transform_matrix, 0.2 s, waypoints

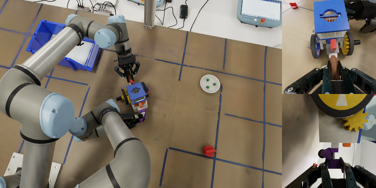R 414 -87 84, 45 -89 1, 27 15 95, 34. L 610 15 62, -56 -29 -77, -46 89 -1, 23. Camera 256 -122 972, 30 7 -95, 22 -98 0
right matrix: 0.851 0.267 0.452 0.414 0.427 0.149 -0.892 -0.087 -0.305 0.952 0.013 0.084; gripper: 0.034
left matrix: -0.690 -0.456 -0.562 0.610 -0.348 0.890 -0.294 0.015 0.634 -0.008 -0.773 0.062; gripper: 0.023

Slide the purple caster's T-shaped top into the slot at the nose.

right matrix: 0.843 0.255 0.473 0.417 0.450 0.146 -0.881 -0.091 -0.294 0.956 0.008 0.085; gripper: 0.009
left matrix: -0.686 -0.452 -0.569 0.606 -0.345 0.892 -0.292 0.013 0.640 -0.004 -0.768 0.059; gripper: 0.000
